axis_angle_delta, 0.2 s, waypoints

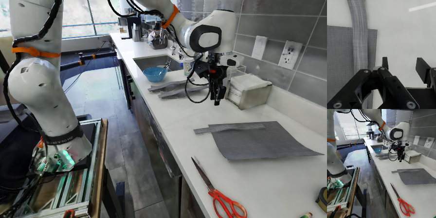R 623 22 103, 2 -3 -100, 14 99 -3, 48. Camera 275 -537 475, 16 82 -55, 97 -22 -4

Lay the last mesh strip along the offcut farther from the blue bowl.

position: 2.5 -6.7 -2.0; rotation: 0.80 0.44 0.40 2.1
